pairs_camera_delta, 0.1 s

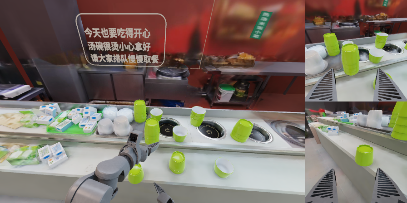R -31 482 637, -62 9 78, 71 -38 60, 119. L -30 211 666, 29 -2 96, 94 19 -28, 119. Base. Camera 734, 0 -84 -54

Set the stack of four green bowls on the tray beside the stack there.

R: position x=+0 y=+0 z=+0 grip=+1 | L: position x=+0 y=+0 z=+0 | base forward=+10 left=+1 turn_left=+0.0
